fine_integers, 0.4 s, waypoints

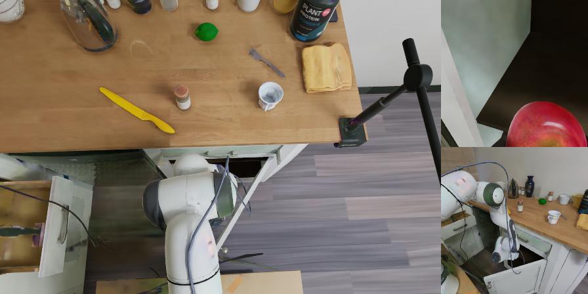R 522 44 162, 71 25 -66, 32 -95 -1, 74. Camera 241 -32 1456, 30 -3 -95, -4 -100 2
52169,4406,16151,-27003,-4352,-12199,7392

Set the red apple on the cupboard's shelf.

53493,3923,13471,-27136,-4130,-12442,3337
